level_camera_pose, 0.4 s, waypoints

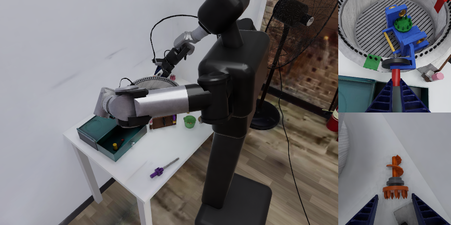R -77 1007 1378, -64 77 -6, -35 -22 91, 56. L -173 916 959, 33 71 62, 88 1 -47, 14. Camera 1044, 0 70 72, 100 -1 0
R481752595436577494465478591056 L457729490533571562588501453014

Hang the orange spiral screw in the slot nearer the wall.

R479754594436576494465478591056 L457729490533571562588501453000
